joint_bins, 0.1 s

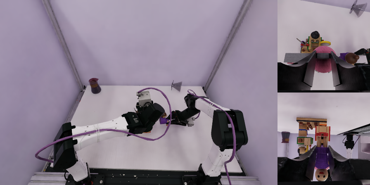R joints 2 104 72 -59 -38 86, 315 -164 113, -4 60 -80, -100 -9 -2, 27. L joints -64 94 80 -23 -55 -43, 310 -20 245, 94 -4 -34, 2 -98 17, 33. Camera -126 16 825, 70 2 -71, 2 -100 -1

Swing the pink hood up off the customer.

128 128 128 128 128 128 0 131 120 122 132 134 123 0
